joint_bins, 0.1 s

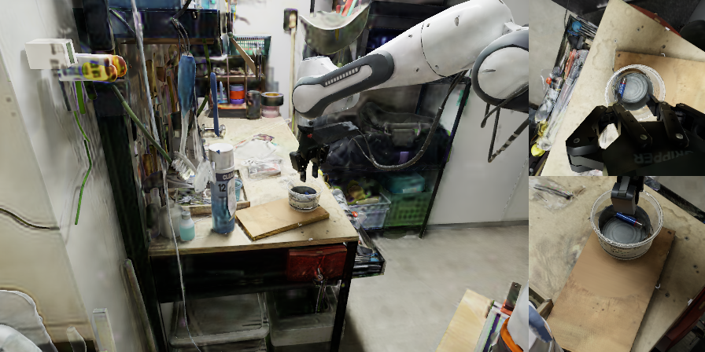R joints -4 13 -5 -104 1 117 1, 609 -92 123, -2 -1 -100, 18 98 -2, 46. Camera 85 634 561, 63 -64 -44, -71 -71 1

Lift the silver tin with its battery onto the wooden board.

128 129 128 128 128 129 128 131
